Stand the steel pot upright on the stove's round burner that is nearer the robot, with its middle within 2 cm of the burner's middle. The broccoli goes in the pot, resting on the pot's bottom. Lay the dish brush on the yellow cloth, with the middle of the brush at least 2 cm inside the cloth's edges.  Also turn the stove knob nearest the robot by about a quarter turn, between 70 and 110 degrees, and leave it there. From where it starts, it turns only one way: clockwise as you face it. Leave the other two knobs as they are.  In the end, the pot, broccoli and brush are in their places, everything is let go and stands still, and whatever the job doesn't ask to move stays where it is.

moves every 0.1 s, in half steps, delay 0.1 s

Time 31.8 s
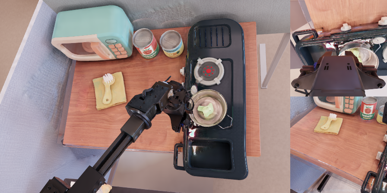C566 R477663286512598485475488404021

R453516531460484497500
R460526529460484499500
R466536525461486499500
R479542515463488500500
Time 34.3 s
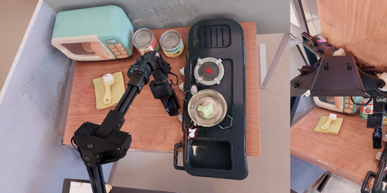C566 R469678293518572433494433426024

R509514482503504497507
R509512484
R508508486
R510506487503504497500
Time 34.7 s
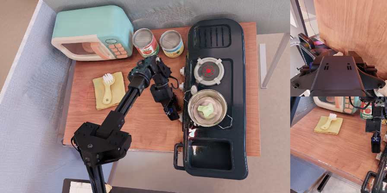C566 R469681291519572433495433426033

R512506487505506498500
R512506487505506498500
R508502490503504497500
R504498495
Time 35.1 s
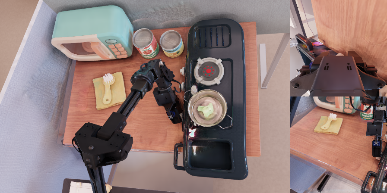C566 R470683289519573434494434425033

R503496497
R503498497
hold
R503498499
hold
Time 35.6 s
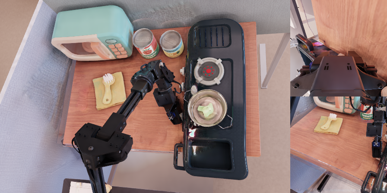C566 R471683289519573434493434425033

hold
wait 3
R501500498500500500467
R500498500500500500467
R500498500500500500475
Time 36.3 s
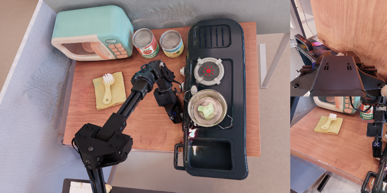C566 R471683289519574435493435424026

R501500498500500500475
R500500500500500500475
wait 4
R496502499504502501490
R493504497506502502490
R493504495519502501490
R496504499533502498490
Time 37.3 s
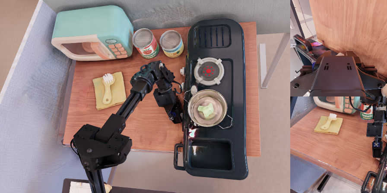C566 R471683289520576438492439421026

R498500499540502497490
R499502497538502498490
R499502497538502498490
R498500499540502497490
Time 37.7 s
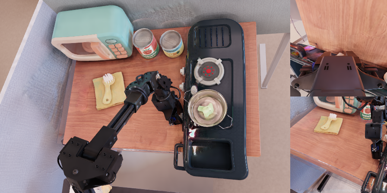C566 R471684290522589461492462408026

R498502499540502497490
R499502497538502496490
R500502500538502496490
R501502498539502499490
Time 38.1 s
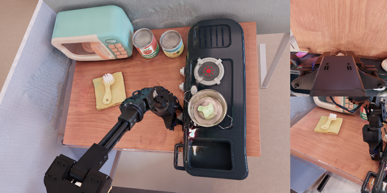C566 R471684290525596488491490401026

R500502500539502499490
R500502500540504497490
R500502500538500496490
R503502499538500496490
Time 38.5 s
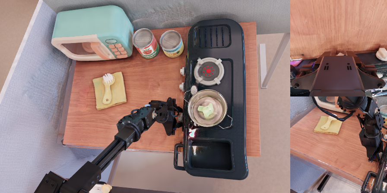C566 R471684291527595516492519402026

R502502501538500496490
R501500503538500496490
R500506500538502498490
R499512497536502497490
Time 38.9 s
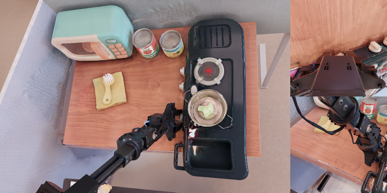C566 R471684291529586543493546412026

R499510497536502497490
R498506499538502498490
R499508497525502502490
R499508497512502503490
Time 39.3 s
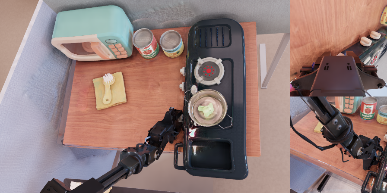C566 R471684292531570564494569428026

R500506500
R500508500
R500508500
R501506498
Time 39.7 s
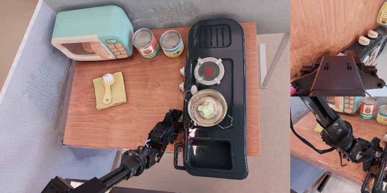C566 R471684292531568567494572430026

R500506500
R500506500
R498506499
R499506497
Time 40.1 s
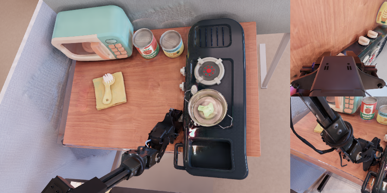C566 R471684292531567567494572431026

R499506497497500501514
R499506497499500502508
R499504497500500500505
hold
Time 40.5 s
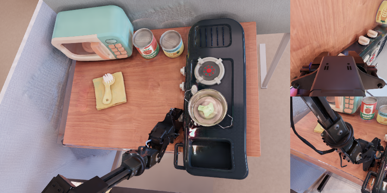C566 R471684292531567568492573432034

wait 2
R487490506501496496500
R474482511502496494500
R465476507
R461472501500496500500
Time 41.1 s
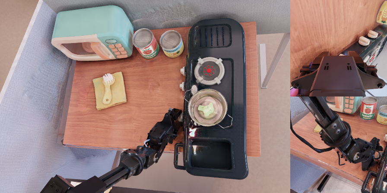C566 R470684292532567567493572431033

R468434494
R476398490
R487420499510500497500
R495460507510498496500
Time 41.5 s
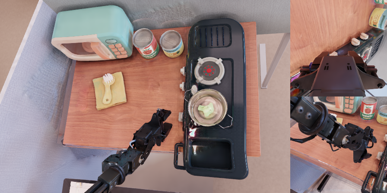C566 R464673290531569565492570429033

R497488503
R498490506
R497492503
R497492503
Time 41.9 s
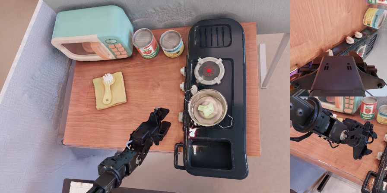C566 R464671290532568566493571430033

R499492504
R499496502
R499496502
hold
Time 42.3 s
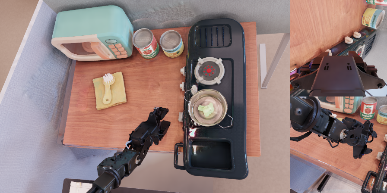C566 R464671290532567567493572431033

hold
hold
hold
hold
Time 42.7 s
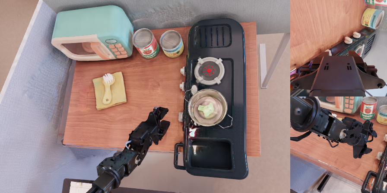C566 R464670290532567567493572431033

hold
hold
hold
hold
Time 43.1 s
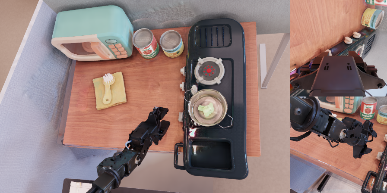C566 R464670290532567567493572431033

hold
hold
hold
hold
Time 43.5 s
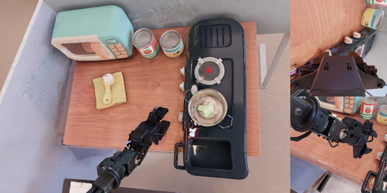C566 R464670290532567567493572431033

done
